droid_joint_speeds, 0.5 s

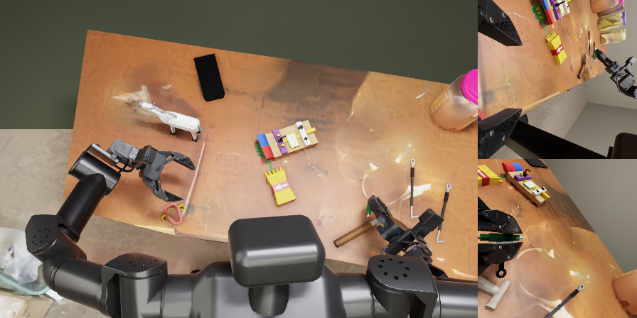R joints -52 -98 129 -129 -105 -48 -1, 287 -386 100, 79 13 -60, -28 -79 -54, 14. L joints -30 58 -49 -80 30 -22 -82, 331 192 129, -30 -81 -50, -94 35 0, 99. Camera 13 58 1315, 32 -1 -95, -1 -100 1

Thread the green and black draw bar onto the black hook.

[-0.06, 0.04, -0.07, 0.04, -0.15, 0.15, 0.19, 1.00, 0.00, 0.00, 0.00, 0.00, 0.00, 0.00, 0.00, 0.03]
